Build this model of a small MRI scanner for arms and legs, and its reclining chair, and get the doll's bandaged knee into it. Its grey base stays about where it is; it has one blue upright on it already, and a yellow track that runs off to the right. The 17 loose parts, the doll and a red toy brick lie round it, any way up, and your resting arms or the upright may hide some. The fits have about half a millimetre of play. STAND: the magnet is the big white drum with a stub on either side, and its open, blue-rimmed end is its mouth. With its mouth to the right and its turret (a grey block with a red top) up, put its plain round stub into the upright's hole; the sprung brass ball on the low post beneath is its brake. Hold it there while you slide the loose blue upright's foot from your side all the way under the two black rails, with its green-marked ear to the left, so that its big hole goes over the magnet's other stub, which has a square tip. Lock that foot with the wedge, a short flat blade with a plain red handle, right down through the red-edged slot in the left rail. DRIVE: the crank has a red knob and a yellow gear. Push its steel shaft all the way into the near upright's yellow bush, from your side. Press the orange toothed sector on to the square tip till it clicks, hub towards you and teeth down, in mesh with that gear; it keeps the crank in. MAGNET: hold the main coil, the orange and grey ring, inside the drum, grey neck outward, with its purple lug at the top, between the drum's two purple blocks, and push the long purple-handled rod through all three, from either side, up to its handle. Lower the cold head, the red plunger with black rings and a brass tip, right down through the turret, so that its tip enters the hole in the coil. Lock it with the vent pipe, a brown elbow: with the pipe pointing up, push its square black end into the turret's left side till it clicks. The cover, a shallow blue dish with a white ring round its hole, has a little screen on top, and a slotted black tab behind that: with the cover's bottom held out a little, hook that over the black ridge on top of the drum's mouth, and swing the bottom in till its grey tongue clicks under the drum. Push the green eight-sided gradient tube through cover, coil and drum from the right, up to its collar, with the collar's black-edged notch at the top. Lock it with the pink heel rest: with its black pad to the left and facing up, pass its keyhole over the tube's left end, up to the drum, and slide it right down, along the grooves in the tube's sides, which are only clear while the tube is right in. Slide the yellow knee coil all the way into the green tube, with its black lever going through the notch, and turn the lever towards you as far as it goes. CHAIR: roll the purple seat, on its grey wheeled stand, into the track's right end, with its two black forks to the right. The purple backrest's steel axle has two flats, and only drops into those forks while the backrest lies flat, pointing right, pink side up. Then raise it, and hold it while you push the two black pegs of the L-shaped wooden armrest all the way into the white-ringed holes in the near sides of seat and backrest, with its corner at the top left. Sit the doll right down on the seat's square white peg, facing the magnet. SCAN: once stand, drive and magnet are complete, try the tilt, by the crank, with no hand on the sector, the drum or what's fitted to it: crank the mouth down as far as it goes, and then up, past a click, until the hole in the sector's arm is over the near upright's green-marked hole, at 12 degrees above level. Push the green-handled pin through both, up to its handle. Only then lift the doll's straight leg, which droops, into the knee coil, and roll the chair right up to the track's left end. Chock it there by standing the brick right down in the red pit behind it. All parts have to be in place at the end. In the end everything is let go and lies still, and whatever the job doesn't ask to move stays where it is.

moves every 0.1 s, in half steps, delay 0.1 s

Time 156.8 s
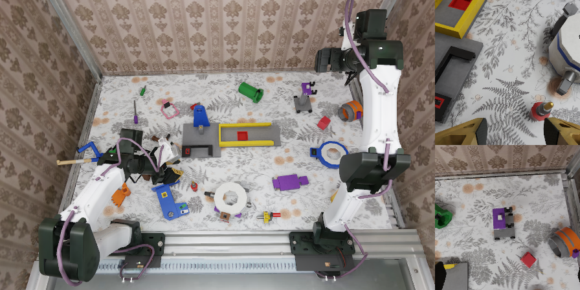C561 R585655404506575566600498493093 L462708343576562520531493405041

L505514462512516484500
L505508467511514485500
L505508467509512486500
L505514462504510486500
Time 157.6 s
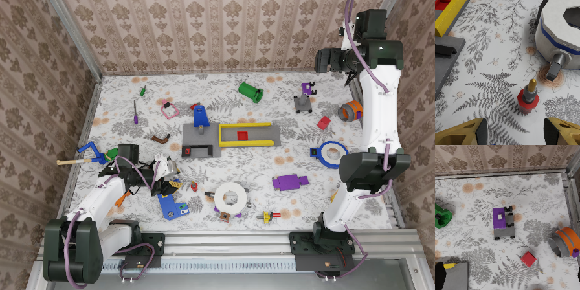C561 R585655403506575566600498493093 L461715338582555518523499403041

L505510467501506489500
L504508469498506490500
L504502473498506490500
L506498474497504492500
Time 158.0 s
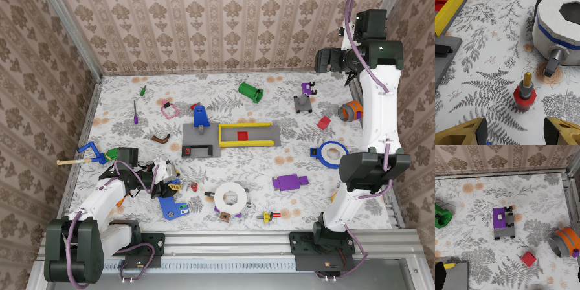C561 R585655403506575566600498493093 L461717337583553519521501402041

L506500474494504493500
L507502472493504492500
L507502472493504492500
L505500476494502495500
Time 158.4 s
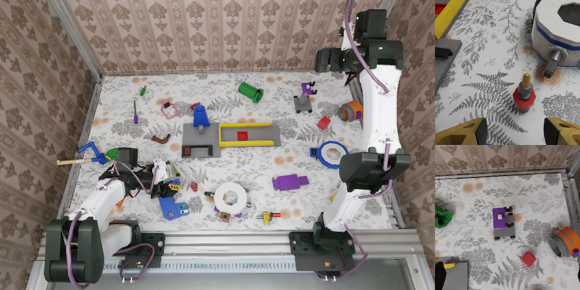C561 R585655403506575566600498493093 L461717336584552518520501402041

L501498483495502497500
L502500487
L500504491494500499500
L500504496
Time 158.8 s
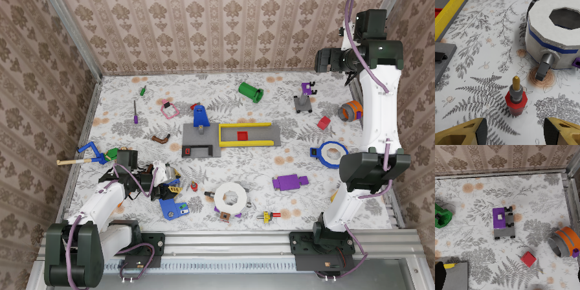C561 R585655403506575566600498493093 L462717335585550517519501402041

L499504497
hold
hold
hold
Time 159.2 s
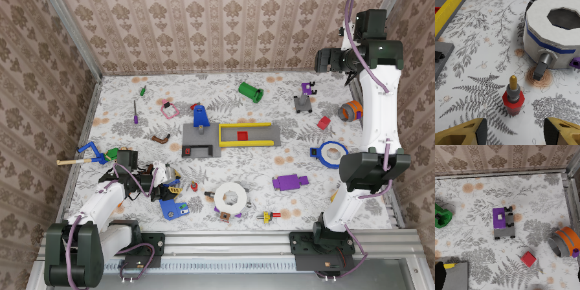C561 R585655403506575566600498493093 L462717334585550517519500402041

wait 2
L504504500
L511506501
L514508502
L516506508
L515504514506500501500
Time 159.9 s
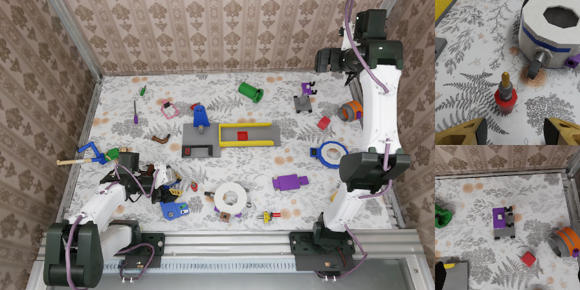C561 R585655403506575566600498493093 L463718332585550515520495402041

L515504516507500503500
L514504518509500504500
L514508518507498503500
L513512519506496505500
